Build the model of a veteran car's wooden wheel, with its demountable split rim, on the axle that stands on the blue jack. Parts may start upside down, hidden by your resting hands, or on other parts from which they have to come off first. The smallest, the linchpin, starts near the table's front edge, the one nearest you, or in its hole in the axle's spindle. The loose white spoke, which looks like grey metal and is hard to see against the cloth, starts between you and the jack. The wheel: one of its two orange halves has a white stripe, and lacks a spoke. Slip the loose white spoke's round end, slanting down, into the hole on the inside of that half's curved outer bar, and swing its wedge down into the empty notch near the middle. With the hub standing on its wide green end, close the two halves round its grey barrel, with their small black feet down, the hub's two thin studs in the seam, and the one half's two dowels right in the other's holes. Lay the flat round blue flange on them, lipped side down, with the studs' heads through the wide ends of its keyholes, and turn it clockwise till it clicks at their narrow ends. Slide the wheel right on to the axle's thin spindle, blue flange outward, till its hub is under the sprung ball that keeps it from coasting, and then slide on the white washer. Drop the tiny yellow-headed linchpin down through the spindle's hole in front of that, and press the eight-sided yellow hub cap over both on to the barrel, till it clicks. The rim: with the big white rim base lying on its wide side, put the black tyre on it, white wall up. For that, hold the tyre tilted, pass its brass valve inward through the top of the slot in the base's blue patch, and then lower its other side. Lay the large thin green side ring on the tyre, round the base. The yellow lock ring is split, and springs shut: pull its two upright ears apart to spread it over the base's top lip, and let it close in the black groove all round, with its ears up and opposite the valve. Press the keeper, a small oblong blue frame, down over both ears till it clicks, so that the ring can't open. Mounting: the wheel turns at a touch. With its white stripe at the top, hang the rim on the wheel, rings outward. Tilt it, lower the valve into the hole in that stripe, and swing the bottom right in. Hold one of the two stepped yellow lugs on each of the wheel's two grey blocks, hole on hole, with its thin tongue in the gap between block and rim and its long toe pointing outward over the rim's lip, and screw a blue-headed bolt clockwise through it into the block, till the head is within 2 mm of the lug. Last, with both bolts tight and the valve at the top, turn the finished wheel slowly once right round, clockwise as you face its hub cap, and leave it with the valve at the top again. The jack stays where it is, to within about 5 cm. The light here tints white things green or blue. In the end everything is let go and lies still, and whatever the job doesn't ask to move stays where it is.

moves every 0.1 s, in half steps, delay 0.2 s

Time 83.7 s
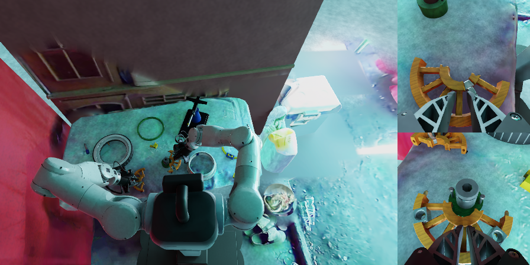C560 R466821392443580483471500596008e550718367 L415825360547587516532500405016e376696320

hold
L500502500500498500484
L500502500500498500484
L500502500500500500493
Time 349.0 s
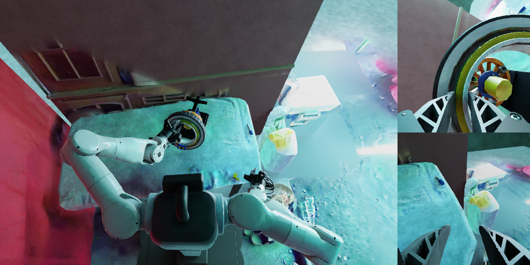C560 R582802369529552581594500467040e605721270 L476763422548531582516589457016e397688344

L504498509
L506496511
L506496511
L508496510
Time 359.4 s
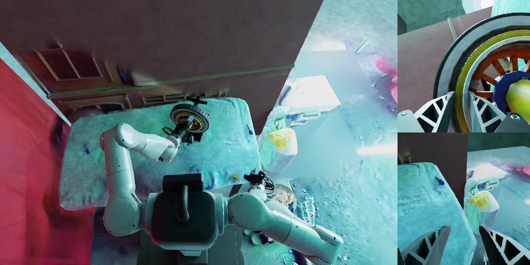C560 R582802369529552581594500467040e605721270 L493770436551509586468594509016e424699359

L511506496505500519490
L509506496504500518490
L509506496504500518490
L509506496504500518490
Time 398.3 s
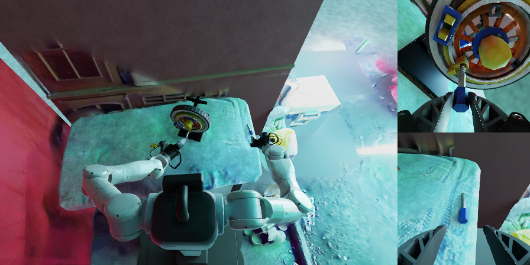C560 R587819431478557579597501526051e598747309 L482805417561518577545412485019e392741333

L504498509
L502498510
L502498510
L501498508
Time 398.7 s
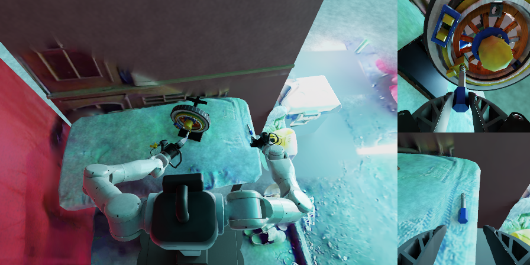C560 R587819431478557579597501526051e598747309 L482804418561518577545412485019e393741333

L501496508
L502498510
L502498510
L502498510
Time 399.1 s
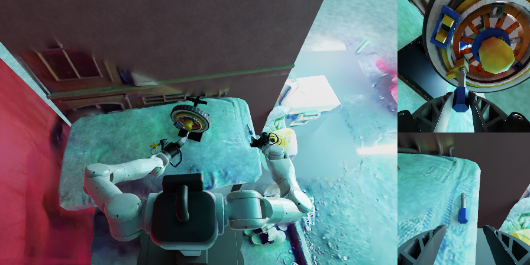C560 R587819431478557579597501526051e598747309 L482804419561518577545412485019e394741334

L501496508
L501496508
L501498508
L502498510
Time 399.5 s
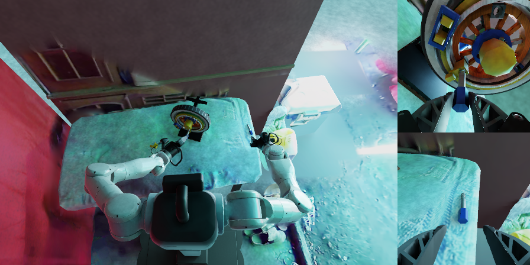C560 R587819431478557579597501526051e598747309 L483804421561518577545412485019e394741335

L501498508
L501496508
L501496508
L504496509
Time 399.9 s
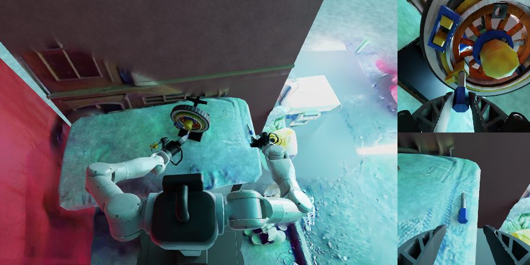C560 R587819431478557579597501526051e598747309 L483804422561518577545412485019e395742335

L502498510
L502498510
L499498509
L501496508
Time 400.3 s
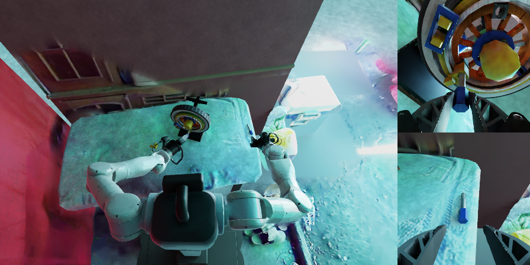C560 R587819431478557579597501526051e598747309 L484804424561518577545412485019e396742336

L502496510
L502498510
L501498508
L501498508
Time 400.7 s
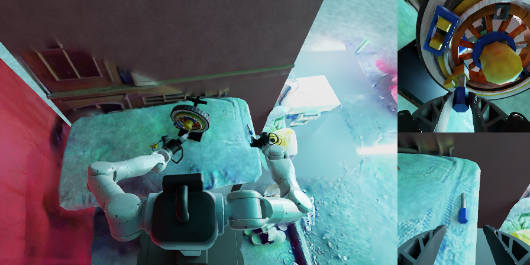C560 R587819431478557579597501526051e598747309 L484804425561518577545412485019e397742336

L502496510
L501496508
L501496508
L502498510
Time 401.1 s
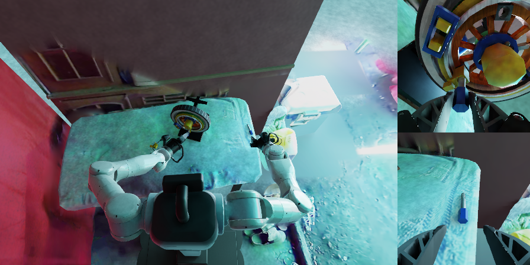C560 R587819431478557579597501526051e598747309 L484804426561518577545412485019e397742337

L501498508
L501496508
L502496510
L501496508
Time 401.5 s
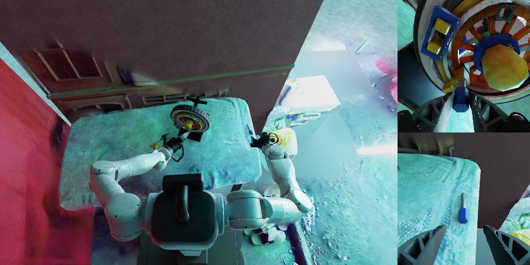C560 R587819431478557579597501526051e598747309 L485804427561518577545412485019e398742338

L500496506
L500496504
L500496504
L500496504
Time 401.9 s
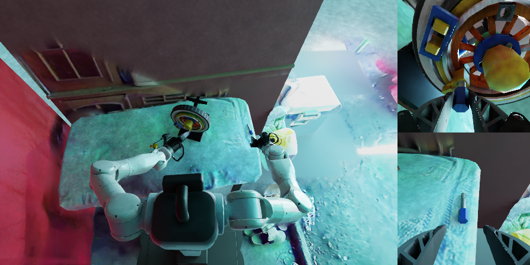C560 R587819431478557579597501526051e598747309 L485804428561518577545412485019e399742338

L500496504
L500496504
L500496504
L500496504
L500496504500500500514
L500496504500500500511
L500498504500500500507
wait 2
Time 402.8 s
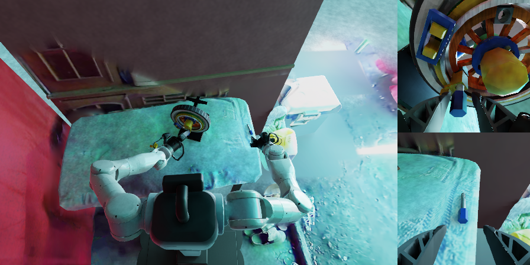C560 R587819431478557579597501526051e598747309 L485804429561517577545412484029e399742338

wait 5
L499500496506490498500
L496500495509480496500
L502502489509480495500
L501498491509480496500
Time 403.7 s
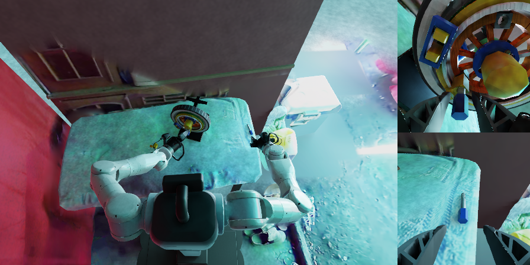C560 R587819431478557579597501526051e598747309 L484804429557515581545412485029e399743338

L501500491509478496500
L501500491509480496500
L501500491511480496500
L497498493511478496500
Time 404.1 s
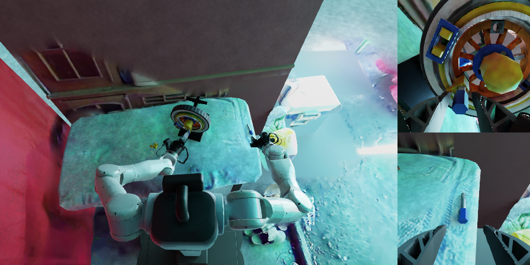C560 R587819431478557579597501526051e598747309 L484804427544508590545412486029e403749336

L499500492509480496500
L497500497501488485500e513536472
L500500500493496471500e502536461
L494502500492498467500
